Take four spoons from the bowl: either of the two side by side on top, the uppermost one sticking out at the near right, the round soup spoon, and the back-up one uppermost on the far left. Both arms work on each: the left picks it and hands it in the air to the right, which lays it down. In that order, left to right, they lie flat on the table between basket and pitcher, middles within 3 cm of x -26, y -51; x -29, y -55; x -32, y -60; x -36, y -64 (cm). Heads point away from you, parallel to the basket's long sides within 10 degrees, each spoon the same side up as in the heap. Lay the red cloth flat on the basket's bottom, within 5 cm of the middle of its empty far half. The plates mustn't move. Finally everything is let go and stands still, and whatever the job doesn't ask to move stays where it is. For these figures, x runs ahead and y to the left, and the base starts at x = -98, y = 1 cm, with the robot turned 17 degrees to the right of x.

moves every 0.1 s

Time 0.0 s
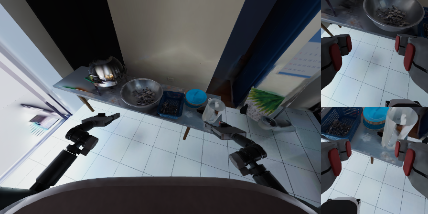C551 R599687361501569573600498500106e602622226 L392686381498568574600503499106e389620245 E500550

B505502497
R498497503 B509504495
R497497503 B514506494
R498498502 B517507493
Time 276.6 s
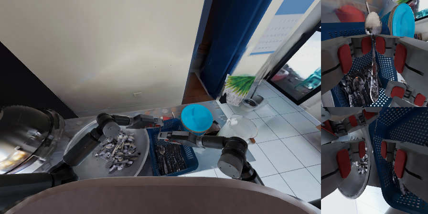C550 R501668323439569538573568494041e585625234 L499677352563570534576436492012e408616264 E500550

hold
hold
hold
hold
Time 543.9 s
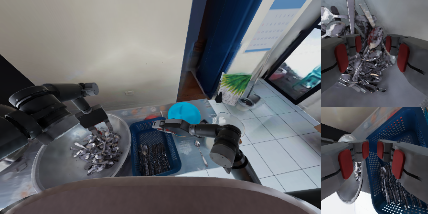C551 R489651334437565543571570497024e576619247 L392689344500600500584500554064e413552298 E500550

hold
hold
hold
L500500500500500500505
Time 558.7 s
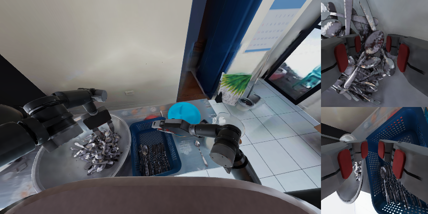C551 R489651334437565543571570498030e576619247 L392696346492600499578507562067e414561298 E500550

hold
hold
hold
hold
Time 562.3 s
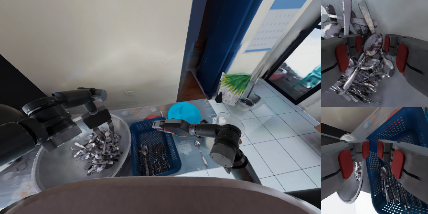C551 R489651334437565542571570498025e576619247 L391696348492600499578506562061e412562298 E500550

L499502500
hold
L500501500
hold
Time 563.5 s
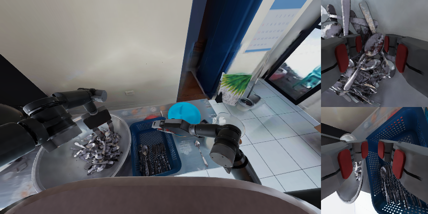C551 R489651334437565542571570498030e576619247 L391696347492600499578507562061e412562298 E500550

hold
hold
hold
R501500500500500500505
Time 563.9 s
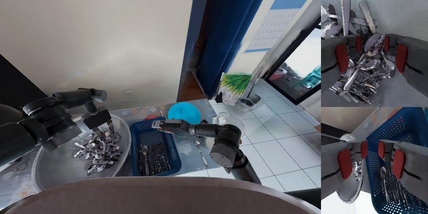C551 R489651334437565542571570498030e576619247 L391696347492600499578507562061e412562298 E500550

hold
hold
R500499500500500500505
hold
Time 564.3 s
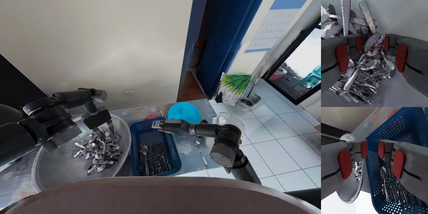C551 R489651334437565542571570498028e576619247 L391696347492600499578507562061e412562298 E500550

hold
hold
hold
hold
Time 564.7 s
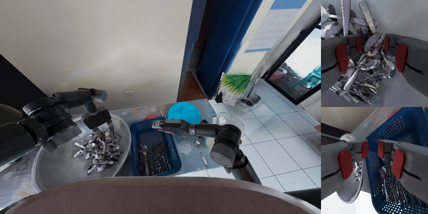C551 R489651334437565542571570498026e576619247 L391696347492600499578507562061e412562298 E500550

hold
R500500500500501500505
hold
hold
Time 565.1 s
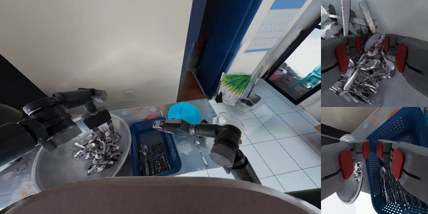C551 R489651334438565543571570497026e576619247 L391696347492600499578507562061e412562298 E500550

R500500500500500500505
hold
hold
hold
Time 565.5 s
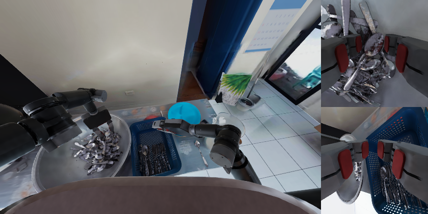C551 R489651334437565543571570497028e576619247 L391696347492600499578507562061e412562298 E500550

hold
hold
hold
hold
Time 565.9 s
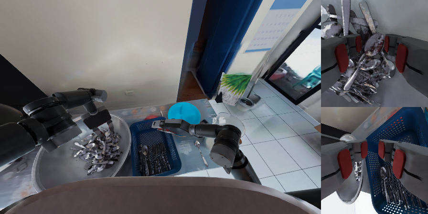C551 R489651334437565543571570497031e576619247 L391696347492600499578507562061e412562298 E500550

hold
hold
hold
hold
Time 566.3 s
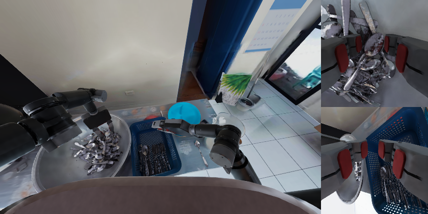C551 R489651334437565543571570497028e576619247 L391696347492600499578507562061e412562298 E500550

hold
hold
R500499500500500500505
hold
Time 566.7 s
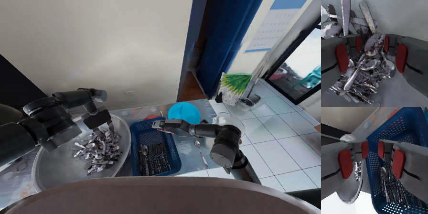C551 R489651334437565543571570497026e576619247 L391696347492600499578507562061e412562298 E500550

L501499500500500500496
R500500500500500500505 L501499501
hold
L501500501500500500505
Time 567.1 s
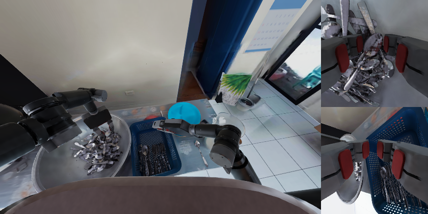C551 R489651334437565543571570497024e576619247 L391696348492600500578506562056e412562298 E500550

L500500501
R500499500500500500505 L500501501
L500502501500500500505
L500502500
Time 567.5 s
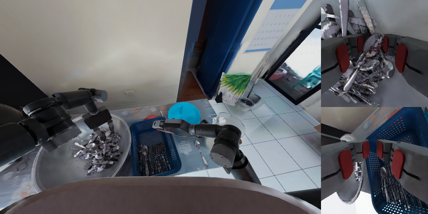C551 R489651334437565543571570497027e576619247 L391697348492600499578506562054e412563298 E500550

R500499500500500500505
hold
hold
L500500500
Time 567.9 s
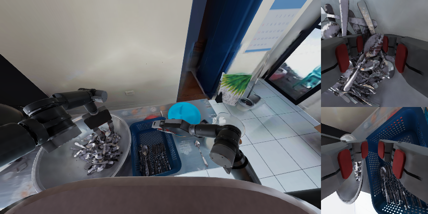C551 R489651334437565543571570497030e576619247 L391697348492600499578506562054e412563298 E500550

hold
hold
hold
hold
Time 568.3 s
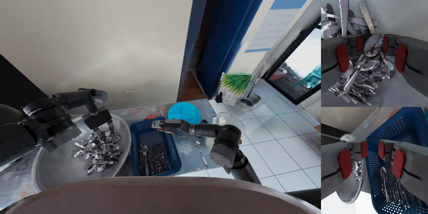C551 R489651334437565543571570497029e576619247 L391697348492600499578506562054e412563298 E500550

hold
hold
R500500500500500500506
hold
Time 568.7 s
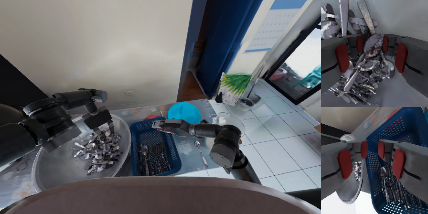C551 R489651334437565543571570497030e576619247 L391697348492600499578506562054e412563298 E500550

hold
hold
hold
hold
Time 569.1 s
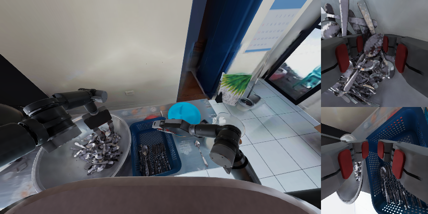C551 R489651334437565543571570497027e576619247 L391697348492600499578506562054e412563298 E500550

hold
R500499500500500500505
hold
hold
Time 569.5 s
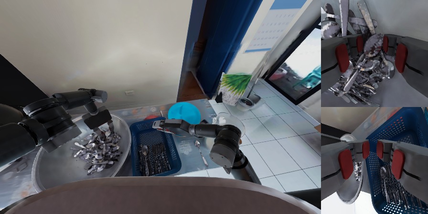C551 R489651334437565543571570497024e576619247 L391697348492600499578506562054e412563298 E500550

R500499500500500500505
hold
hold
hold
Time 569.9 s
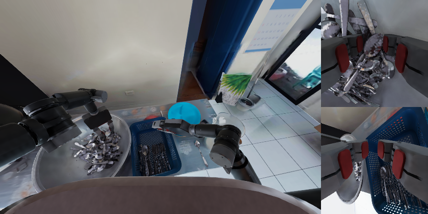C551 R489651334437565543571570497029e576619247 L391697348492600499578506562054e412563298 E500550

hold
hold
hold
R500500500500500500506
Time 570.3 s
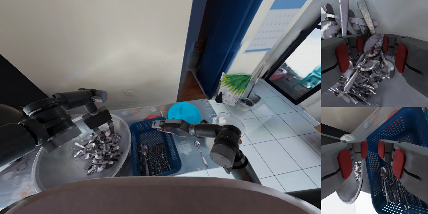C551 R489651334437565543571570497030e576619247 L391697348492600499578506562054e412563298 E500550

hold
hold
hold
hold
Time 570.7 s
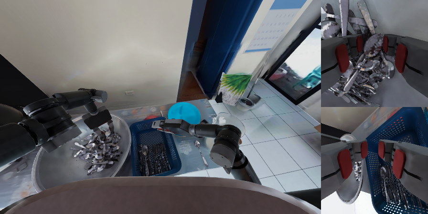C551 R489651334437565543571570497028e576619247 L391697348492600499578506562054e412563298 E500550

hold
hold
R500499500500500500506
hold
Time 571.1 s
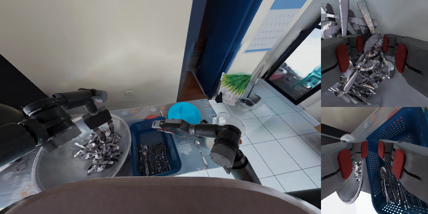C551 R489651334437565543571570497027e576619247 L391697348492600499578506562054e412563298 E500550

hold
hold
hold
hold
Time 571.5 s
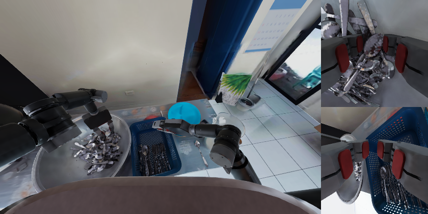C551 R489651334437565543571570497025e576619247 L391697348492600499578506562054e412563298 E500550

hold
hold
hold
L501499501500500500507
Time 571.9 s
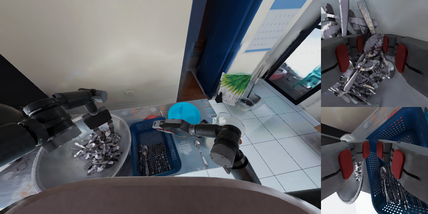C551 R489651334437565543571570497023e576619247 L391697348492600499578506562054e412563298 E500550

R500500500500500500505 L501499502500500500507
L501500502
L501500502
L500500500
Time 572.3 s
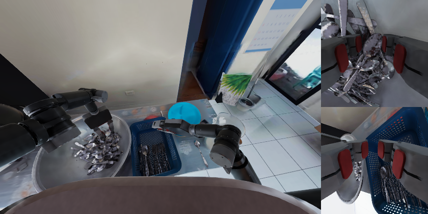C551 R489651334437565543571570497028e576619247 L392697348492600499578507562057e411564298 E500550

hold
hold
L501498500
R500500500500500500506 L501497499
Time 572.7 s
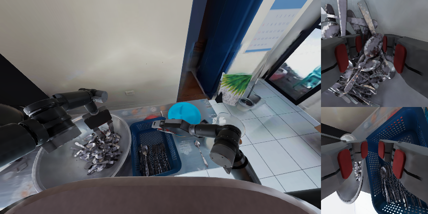C551 R489651334437565543571570497030e576619247 L391697348492600499578507562059e411563298 E500550

L501498500
hold
hold
hold
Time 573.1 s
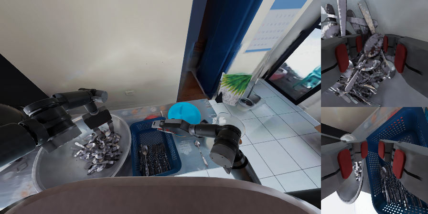C551 R489651334437565543571570497028e576619247 L391697348492600499578507562058e412563298 E500550

hold
hold
R500499500500500500505
hold
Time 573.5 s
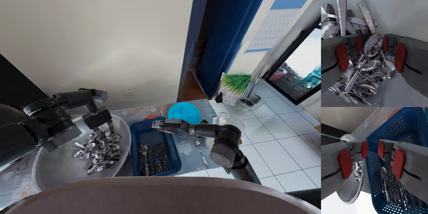C551 R489651334437565543571570497029e576619247 L391697348492600499578507562058e412563298 E500550

hold
R501500500500500500505
hold
hold
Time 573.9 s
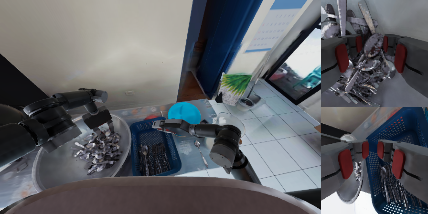C551 R489651334437565543571570497025e576619247 L391697348492600499578507562058e412563298 E500550

hold
R500499500500500500505
hold
hold
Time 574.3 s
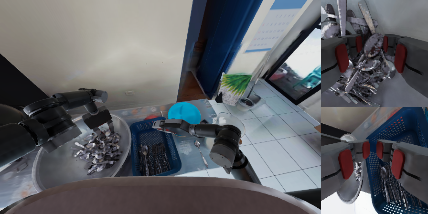C551 R489651334437565543571570497026e576619247 L391697348492600499578507562058e412563298 E500550

hold
hold
hold
hold
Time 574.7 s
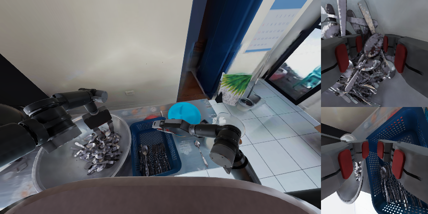C551 R489651334437565543571570497028e576619247 L391697348492600499578507562058e412563298 E500550

R500499500500500500505
hold
hold
hold
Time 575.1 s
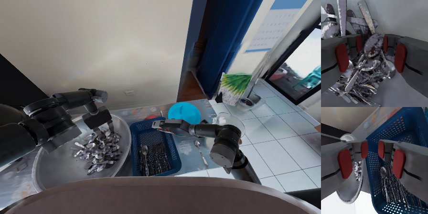C551 R489651334437565543571570497030e576619247 L391697348492600499578507562058e412563298 E500550

hold
hold
hold
R500500500500500500505
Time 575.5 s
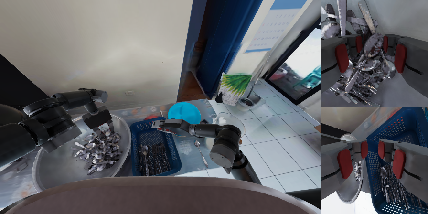C551 R489651334437565543571570497031e576619247 L391697348492600499578507562058e412563298 E500550

hold
hold
R501500500500500500505
hold
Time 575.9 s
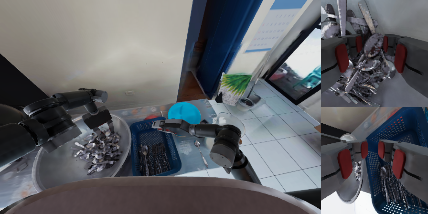C551 R489651334437565543571570497030e576619247 L391697348492600499578507562058e412563298 E500550

hold
hold
hold
hold
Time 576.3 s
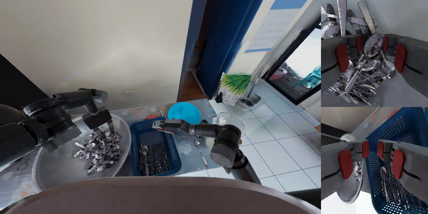C551 R489651334437565543571570497025e576619247 L391697348492600499578507562058e412563298 E500550

hold
R500499500500500500505
hold
hold
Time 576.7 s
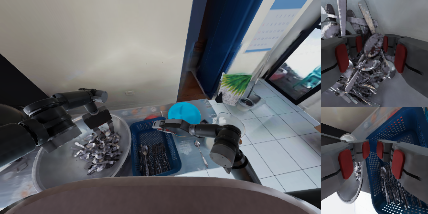C551 R489651334437565543571570497027e576619247 L391697348492600499578507562058e412563298 E500550

hold
hold
hold
hold
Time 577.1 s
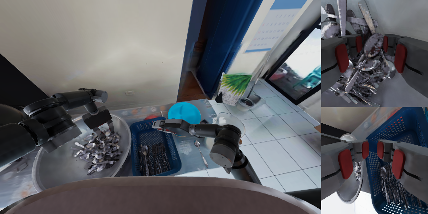C551 R489651334437565543571570497028e576619247 L391697348492600499578507562058e412563298 E500550

R500499500500500500505
hold
hold
R500500500500500500505
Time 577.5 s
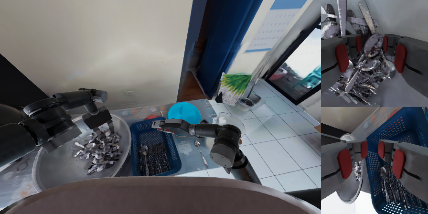C551 R489651334437565543571570497031e576619247 L391697348492600499578507562058e412563298 E500550

hold
hold
hold
hold
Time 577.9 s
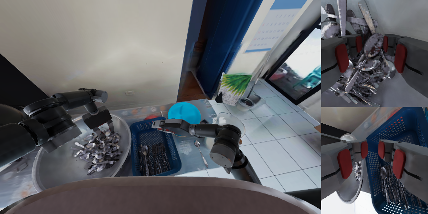C551 R489651334437565543571570498029e576619247 L391697348492600499578507562058e412563298 E500550

hold
hold
R500499500500500500505
hold
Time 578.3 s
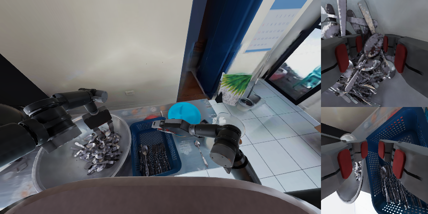C551 R489651334437565543571570498028e576619247 L391697348492600499578507562058e412563298 E500550

hold
hold
hold
hold
